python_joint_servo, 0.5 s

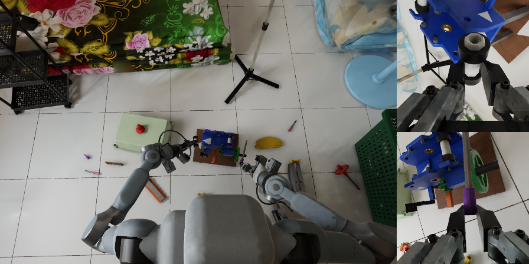R joints -73 24 -6 129 109 -4 41, 326 -164 245, 48 32 -82, -27 -83 -48, 14. L joints 62 -54 -4 -97 76 -34 22, 450 64 202, 45 -65 -62, -17 61 -77, 17. Camera 59 51 1515, 32 0 -95, 0 -100 0
right.servo_j([-1.266, 0.417, -0.099, 2.251, 1.903, -0.064, 0.716])
right.gripper.move(0.014)
left.servo_j([1.080, -0.942, -0.065, -1.698, 1.325, -0.587, 0.382])
left.gripper.move(0.017)

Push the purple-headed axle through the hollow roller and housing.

right.servo_j([-1.278, 0.724, -0.264, 2.159, 1.617, -0.089, 0.560])
right.gripper.move(0.000)
left.servo_j([0.853, -0.966, 0.198, -1.582, 1.539, -0.553, 0.231])
left.gripper.move(0.002)
